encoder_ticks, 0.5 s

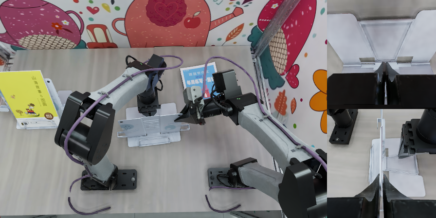R joints 17 73 39 -28 -70 -56, 186 -18 148, -12 95 -29, 99 10 -6, 3. L joints -28 102 67 -57 2 -33, 233 80 53, -3 -2 -100, 9 -100 2, 0. Camera -23 28 810, 35 0 -94, -2 -100 -1
2239,2879,2497,1735,1247,1412,3,1732,3211,2815,1404,2070,1676,0

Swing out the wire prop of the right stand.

2243,2875,2493,1736,1250,1411,0,1724,3220,2818,1392,2065,1664,0
